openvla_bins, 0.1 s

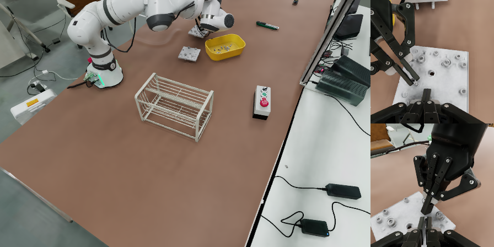R 135 -659 1477, -30 -30 91, 93 -29 21, 7. L 122 -687 1508, -19 90 39, -93 -29 23, 0. Camera 869, -1 -59 -81

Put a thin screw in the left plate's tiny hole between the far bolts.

128 128 128 128 128 128 0 128 128 128 128 128 128 0
